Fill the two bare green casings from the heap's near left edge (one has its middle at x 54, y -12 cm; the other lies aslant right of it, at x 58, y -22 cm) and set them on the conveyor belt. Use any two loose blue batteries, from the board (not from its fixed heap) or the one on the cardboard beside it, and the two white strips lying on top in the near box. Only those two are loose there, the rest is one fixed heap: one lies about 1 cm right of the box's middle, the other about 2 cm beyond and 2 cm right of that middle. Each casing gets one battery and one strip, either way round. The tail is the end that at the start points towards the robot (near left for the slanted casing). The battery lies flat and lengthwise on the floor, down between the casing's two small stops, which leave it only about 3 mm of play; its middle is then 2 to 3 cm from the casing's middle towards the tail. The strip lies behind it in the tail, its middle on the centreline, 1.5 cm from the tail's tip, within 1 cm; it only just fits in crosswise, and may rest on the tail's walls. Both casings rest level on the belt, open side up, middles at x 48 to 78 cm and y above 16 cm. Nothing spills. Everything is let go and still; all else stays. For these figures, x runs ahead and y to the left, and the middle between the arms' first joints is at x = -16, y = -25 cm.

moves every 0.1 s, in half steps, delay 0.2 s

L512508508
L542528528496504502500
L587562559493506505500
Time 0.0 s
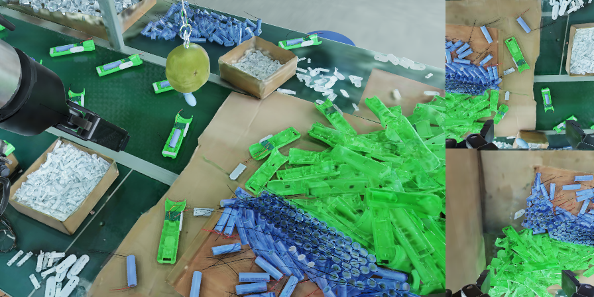C551 R587595266523588543409503541087 L458594328523587544411500546088

L638606587488510507500
L684656609484514509500
L654636589486512508500
L673676592484514509500
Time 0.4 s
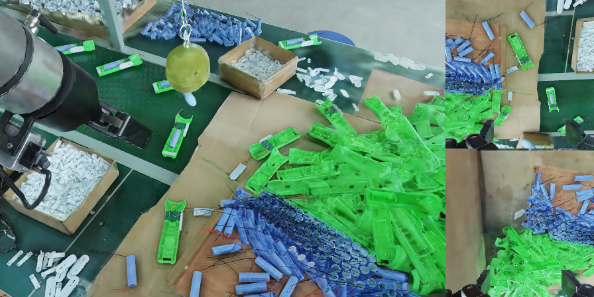C551 R587595266523588543409503541087 L467600334522588542412499548088

L683714586483516511500
L647678566484514509500
L655712559483514511500
L647732547483514511500
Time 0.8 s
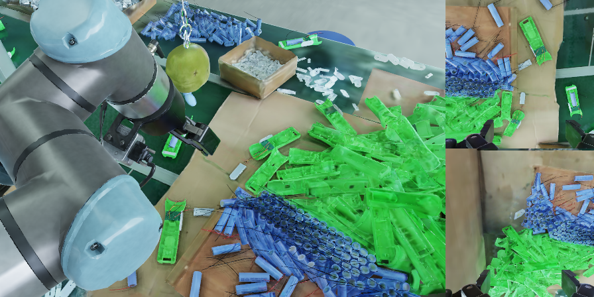C551 R587595266523588543409503541087 L488620346521592534415499553088

L613688533486512508500
L608696524486512508500
L589680515488510507500
L570652507490508506500
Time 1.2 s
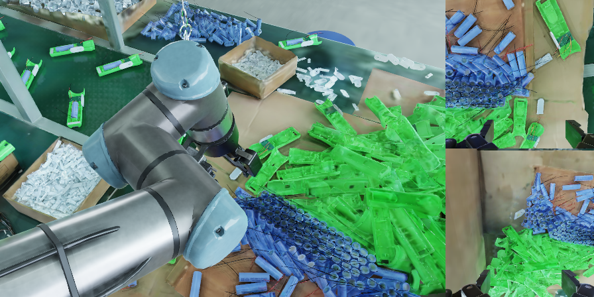C551 R587595266523588543409503541087 L506645352519594527418500558088

L549610503493506505500
L529568501497504503500
L514538498
L506518500
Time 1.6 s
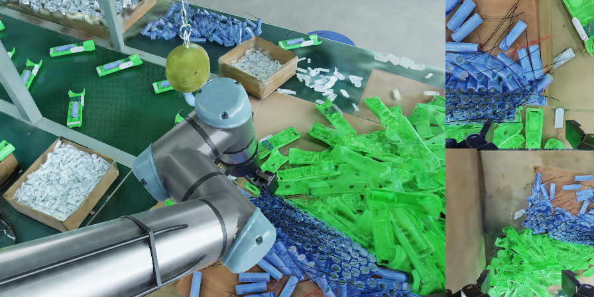C551 R587595266523588543409503541087 L514663354517596522420500560088

L504510498
L502506499
hold
L505504507498500501500
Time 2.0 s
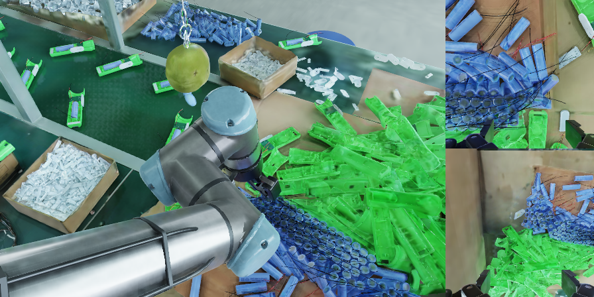C551 R587595266523588543409503541087 L516667354517596522421500561088

L514508529493500505500
L528518558487500510500
L541528589481500517500
L550542614474500522500
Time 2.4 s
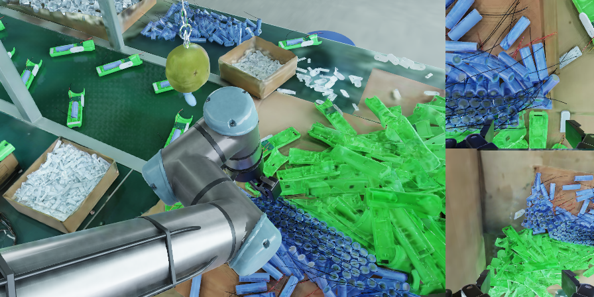C551 R587595266523588543409503541087 L516667355516596521421500561088

L549554627471500523500
L543560629469500524500
L533560616470500521500
L521550593476500516500
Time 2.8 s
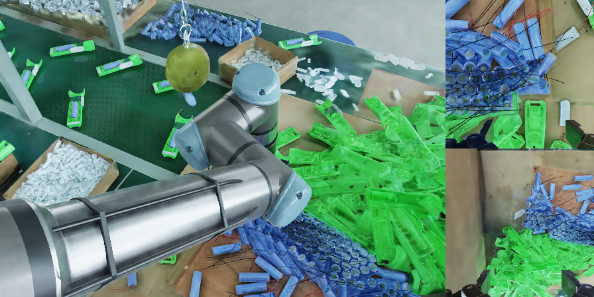C551 R587595266523588543409503541087 L522672367508599512421499561088

L513536562482500510500
L506522536490500506500
L503512518
L502504510
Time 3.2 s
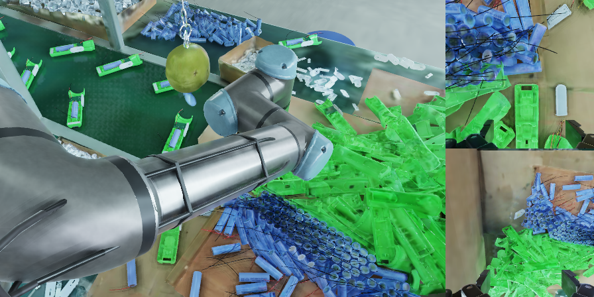C551 R587595266523588543409503541087 L525678378501600502421500561088

L500502504
hold
hold
hold
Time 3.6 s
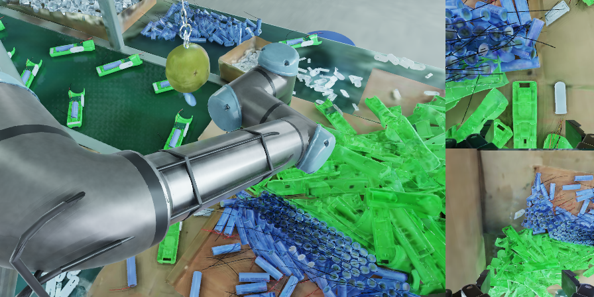C551 R587595266523588543409503541087 L525679380499600500421500561088

L498510505500500500460
L494520507502498499460
L493528509502498499460
L491534510
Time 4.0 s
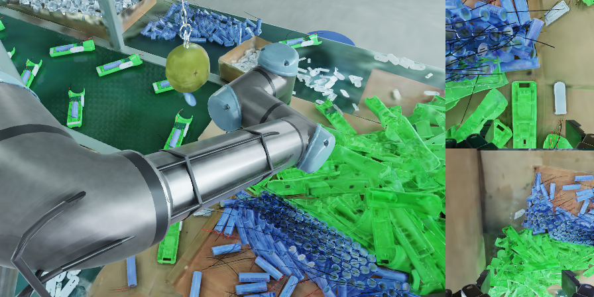C551 R587595266523588543409503541087 L525679380499600500421500561088

L489536509500500500460
L489534509500500500460
L490532506501500502467
L492528506501500502467
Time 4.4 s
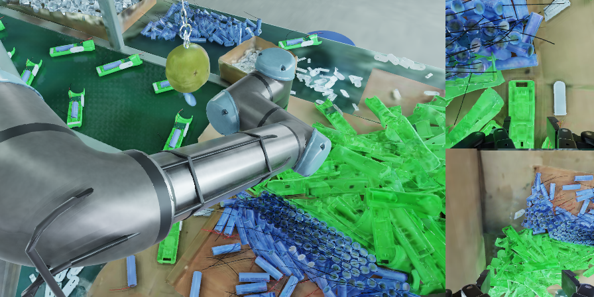C551 R587595266523588543409503541087 L524683381500600500421500561047

L492526506501500502479
L493524505501500502494
L493522505
L493520505
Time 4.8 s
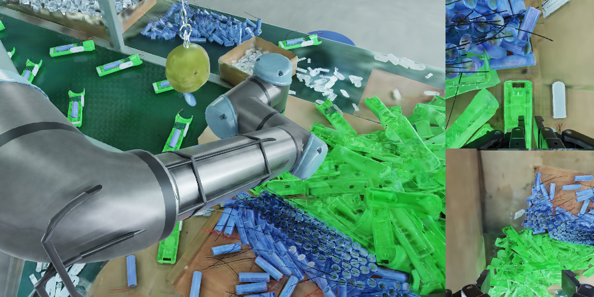C551 R587595266523588543409503541087 L524686382499600501421499561015

L495518504
L494516502
L496514502
L496512502
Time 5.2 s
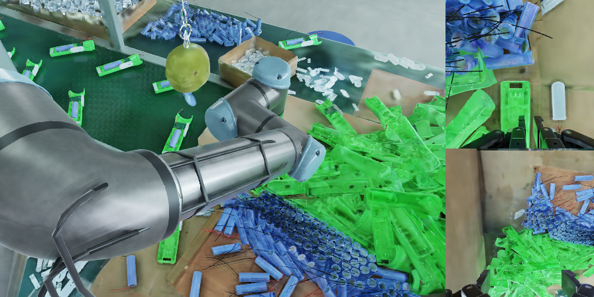C551 R587595266523588543409503541087 L523688383499600501421499561014

L498512501
L498512501
L498512501
L497510499
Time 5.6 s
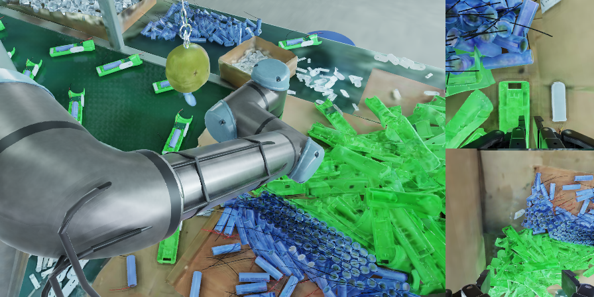C551 R587595266523588543409503541087 L523690383499600501421499561014

L497510499
L497510499
L498510501
L498510501
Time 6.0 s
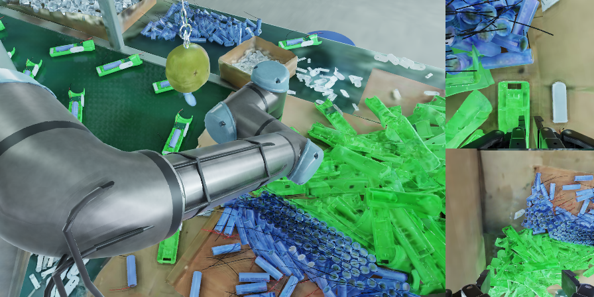C551 R587595266523588543409503541087 L523691383499600501421499561014

L500510500
L500510500
L499510498
L499508498
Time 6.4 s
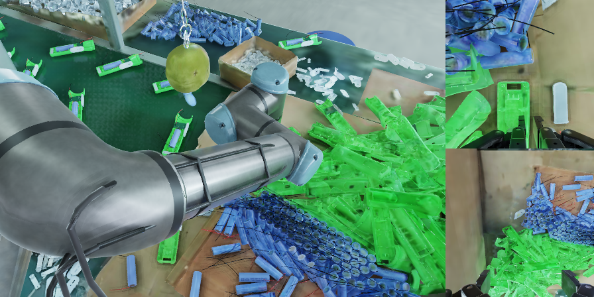C551 R587595266523588543409503541087 L523692383499600501421499561014

L499506498
L499504498
hold
hold
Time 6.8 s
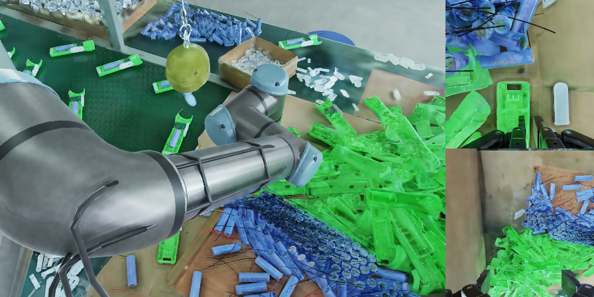C551 R587595266523588543409503541087 L522693383499600501421499561014

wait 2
L500500500500498500486
L501500502502498499486
L501500502502500499486
hold
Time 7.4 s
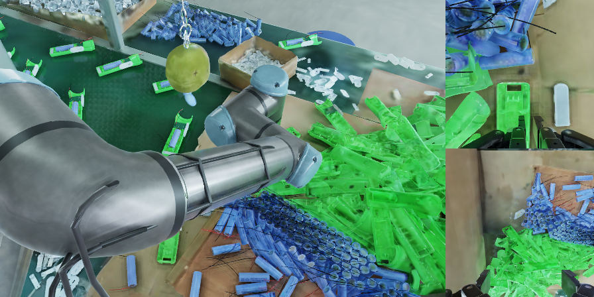C551 R587595266523588543409503541087 L522693383499600501421499561014

hold
hold
hold
hold
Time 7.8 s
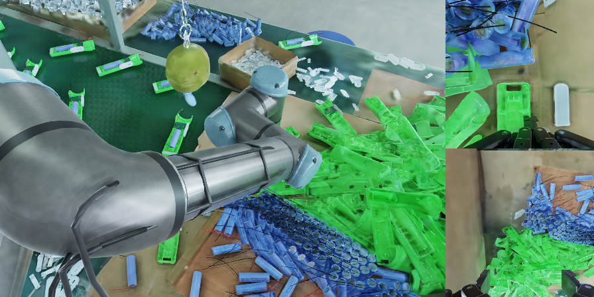C551 R587595266523588543409503541087 L522693383499600501420498561002

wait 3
L500486500
L500474500
L500462500501500502498
L500452500
L502446504503500503498
L501444502
L502442504503500503498
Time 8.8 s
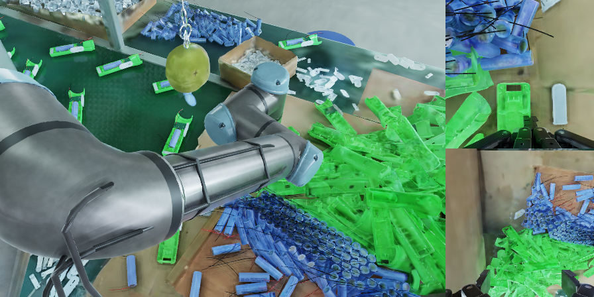C551 R587595266523588543409503541087 L522691383498600501421498561002

L502450504
L502450504503500503498
L501450502
L501448502503500503498
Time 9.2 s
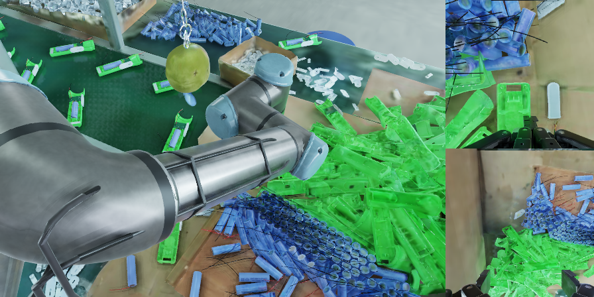C551 R587595266523588543409503541087 L522685383497600502421496561002

L501446502
L501444502503500503498
L503442501
L503442501503500503498
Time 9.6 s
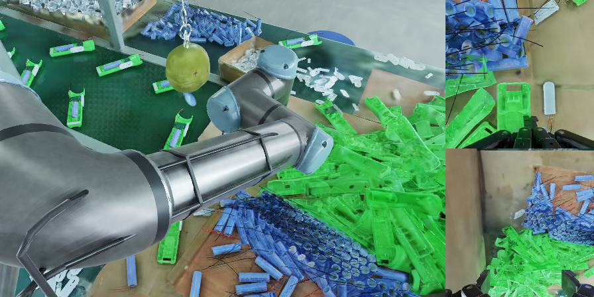C551 R587595266523588543409503541087 L522680383495600503421494561002

L503450501
L501462502
L501474502
L501482502
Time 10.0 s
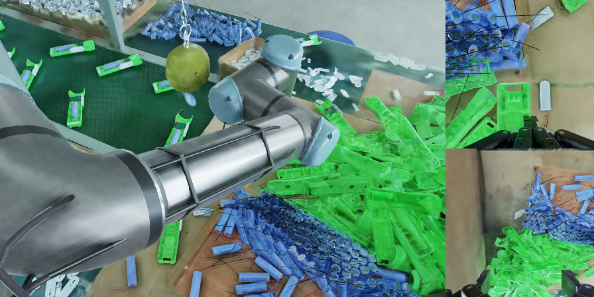C551 R587595266523588543409503541087 L522674383494600504421493561002

L502488504
L501492502
L501494502
hold
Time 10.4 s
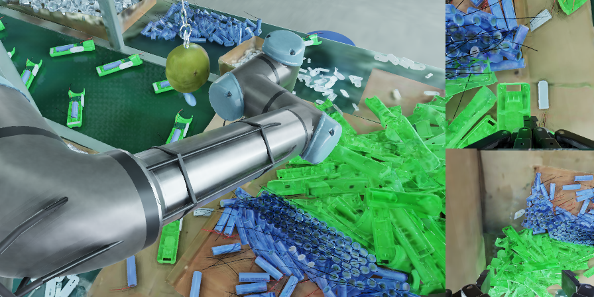C551 R587595266523588543409503541087 L522672383494600505421492561002

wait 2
L495494489500502500498
L477478455499510498498
L449458404497520499498
L415442349494532496498
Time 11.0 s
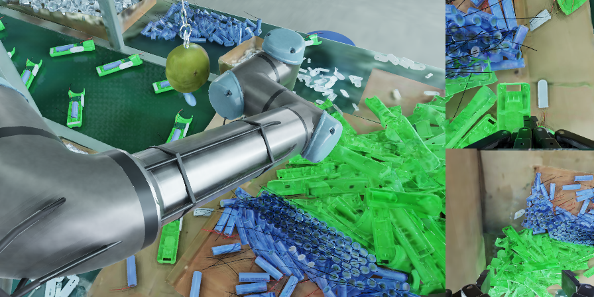C551 R587595266523588543409503541087 L522671383494600505421492561002

L381434298493542494498
L399450330494534496498
L378462306493540494498
L365478296493542494498
